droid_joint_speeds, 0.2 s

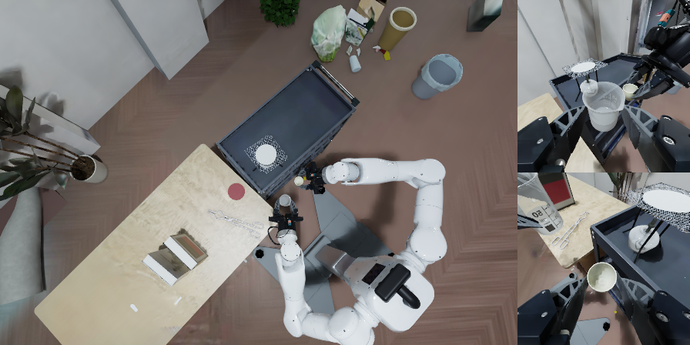R joints -21 -30 10 -106 73 45 5, 489 -107 181, 42 48 -77, 75 -66 0, 40. L joints 76 -61 -67 -119 -23 52 -16, 476 17 232, 65 -62 -44, -71 -70 -7, 46. Camera 493 166 1544, 12 -12 -99, -71 -71 0

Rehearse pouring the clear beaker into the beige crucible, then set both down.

[-0.01, -0.16, -0.02, -0.04, 0.01, 0.00, -0.10, 1.00, -0.02, 0.25, 0.30, 0.02, 0.41, -0.65, -0.03, 1.00]
